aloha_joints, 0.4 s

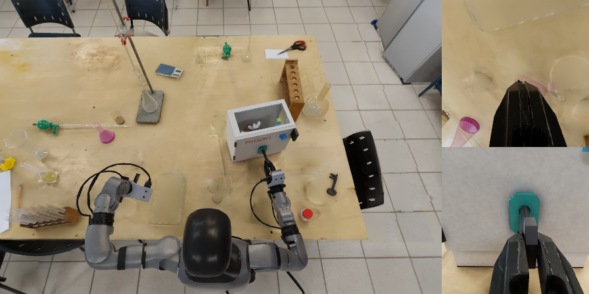R joints -6 -41 6 -7 42 -5 2, 357 -210 131, 97 23 0, 23 -97 1, 10. L joints -72 114 -65 -3 -10 -19 -68, 241 314 152, 26 -2 -97, -92 31 -25, 0. Camera -12 -25 1024, 44 1 -90, 0 -100 -1
[-1.252, 1.992, -1.141, -0.056, -0.175, -0.339, -1.179, 0.00, -0.102, -0.710, 0.113, -0.115, 0.730, -0.095, 0.034, 0.13]

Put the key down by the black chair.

[-1.252, 1.992, -1.141, -0.056, -0.175, -0.339, -1.179, 0.00, -0.051, -0.728, 0.097, -0.145, 0.738, -0.112, 0.049, 0.00]
